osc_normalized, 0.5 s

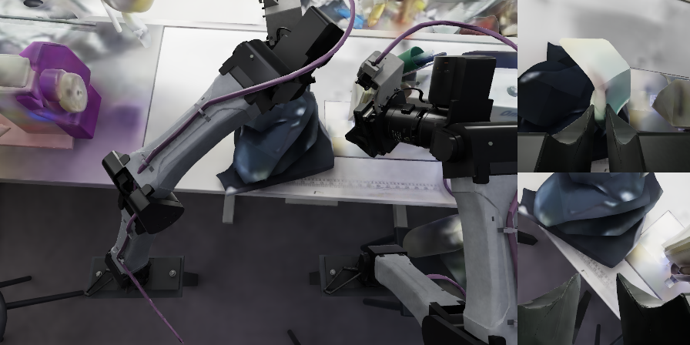R 246 -196 283, 53 55 -65, 71 -70 -1, 35. L 382 -81 277, 79 -9 -61, 6 -97 23, 10. Camera -26 -10 818, 33 -1 -94, -1 -100 0

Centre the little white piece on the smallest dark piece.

[0.000, 0.000, 0.000, 0.000, 0.000, 0.000, 0.20, 0.001, -0.002, -0.002, 0.005, -0.001, 0.003, 1.00]
